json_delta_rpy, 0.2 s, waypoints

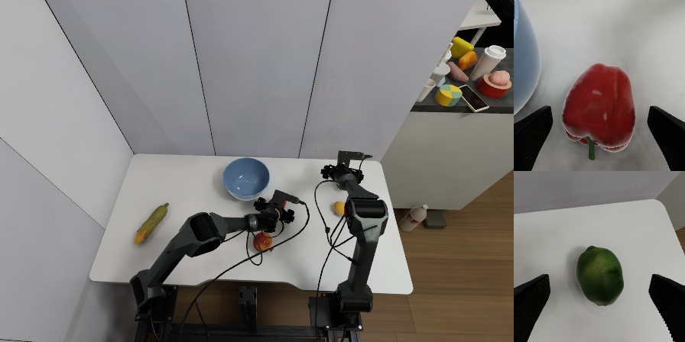R 510 -368 100, 52 -30 -80, -27 -95 18, 99. L 370 -90 53, 63 -14 -76, -34 -93 -11, 97. Camera -170 -36 1091, 57 3 -82, 4 -100 0

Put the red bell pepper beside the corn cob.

{"right": {"position": {"x": -7.8, "y": 0.8, "z": -1.6}, "rotation": {"roll": -0.3, "pitch": 1.4, "yaw": 0.3}, "grip": 1.00}, "left": {"position": {"x": 11.5, "y": -2.7, "z": -12.5}, "rotation": {"roll": -0.9, "pitch": -0.1, "yaw": 0.0}, "grip": 0.32}}
